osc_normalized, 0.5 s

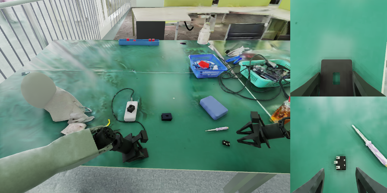R 529 -364 77, 26 70 -67, 92 -39 -5, 44. L 491 77 13, 15 -63 -76, -98 -20 -2, 45. Base. Camera 155 61 624, 77 0 -64, -1 -100 0

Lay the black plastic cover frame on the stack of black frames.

[0.000, 0.000, 0.002, 0.000, 0.000, 0.000, 0.00, -0.040, -0.003, 0.117, 0.025, 0.054, -0.016, 1.00, 0.000, 0.000, 0.000]
